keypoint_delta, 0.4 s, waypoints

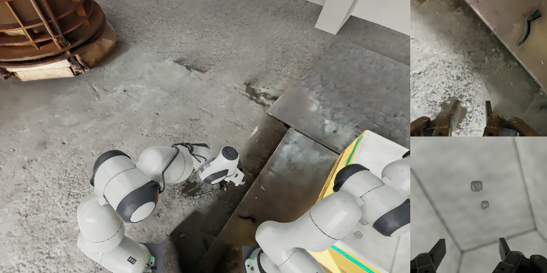R 907 954 320, -19 97 -13, 54 -1 -84, 75. L 105 1117 461, -2 100 2, 19 2 -98, 37. Camera 1353, 2 82 57, 100 -2 0

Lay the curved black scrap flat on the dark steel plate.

R500500500502500496497500504 L503500502501499496500499504
